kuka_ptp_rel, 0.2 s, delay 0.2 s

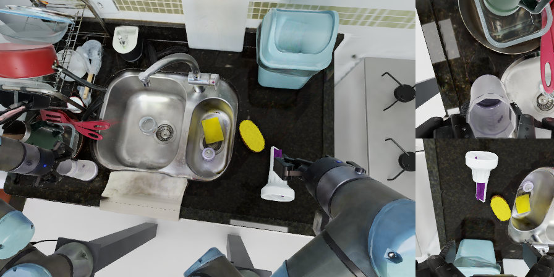R joints 51 -120 115 -104 -74 -39, 405 -361 377, 42 4 -91, -7 100 1, 87. L joints 67 -112 133 -111 -90 82, 330 309 167, 0 0 -100, 97 -24 0, 55. Camera 303 -196 887, 23 9 -97, 13 -99 -6

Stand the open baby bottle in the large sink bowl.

R: PTP_REL {A1 -0.48, A2 -0.76, A3 -0.30, A4 0.65, A5 -0.16, A6 0.07}
R: GRIP(87.6)
L: GRIP(15.1)
